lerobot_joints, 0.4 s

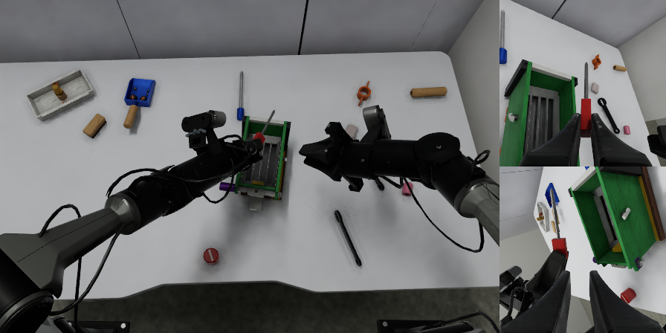R joints 8 86 -49 70 45 -5, 316 -103 201, 37 74 -56, -41 -41 -82, 17. L joints -37 96 -52 34 -9 -75, 346 -2 177, 60 -64 -49, -21 -71 67, 10. Camera 9 2 853, 40 0 -92, -1 -100 -1
{"right_j1.pos": 8.2, "right_j2.pos": 85.5, "right_j3.pos": -49.5, "right_j4.pos": 69.7, "right_j5.pos": 45.2, "right_j6.pos": -4.5, "right_grip.pos": 17, "left_j1.pos": -37.2, "left_j2.pos": 96.1, "left_j3.pos": -52.1, "left_j4.pos": 33.7, "left_j5.pos": -9.2, "left_j6.pos": -75.2, "left_grip.pos": 10}

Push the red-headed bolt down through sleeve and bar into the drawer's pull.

{"right_j1.pos": 8.2, "right_j2.pos": 85.5, "right_j3.pos": -49.5, "right_j4.pos": 69.7, "right_j5.pos": 45.2, "right_j6.pos": -4.5, "right_grip.pos": 17, "left_j1.pos": -37.0, "left_j2.pos": 95.7, "left_j3.pos": -59.2, "left_j4.pos": 23.6, "left_j5.pos": 5.2, "left_j6.pos": -82.6, "left_grip.pos": 0}
